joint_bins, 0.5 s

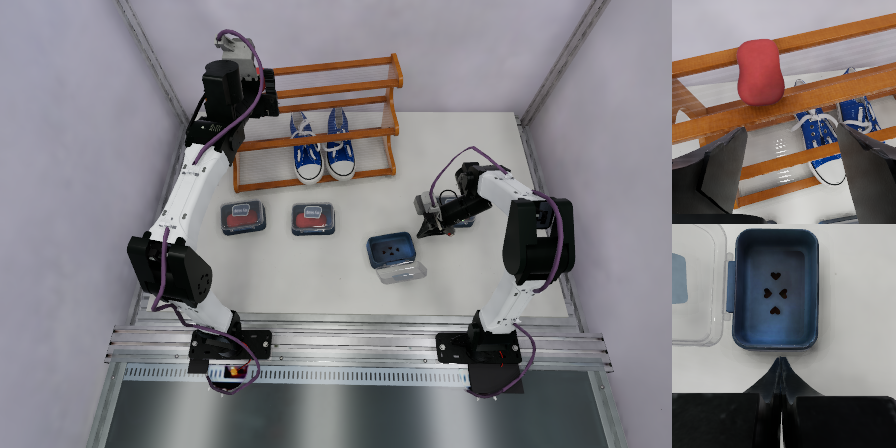R joints 3 105 68 -65 -52 -106, 279 -177 68, -18 79 -59, 98 22 0, 0. L joints -11 94 97 -19 -4 -3, 500 227 345, 95 -10 -28, -9 -99 4, 76. Camera -163 29 960, 47 2 -88, 2 -100 -1

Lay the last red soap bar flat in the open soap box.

128 128 128 128 128 128 0 128 136 131 132 128 131 202
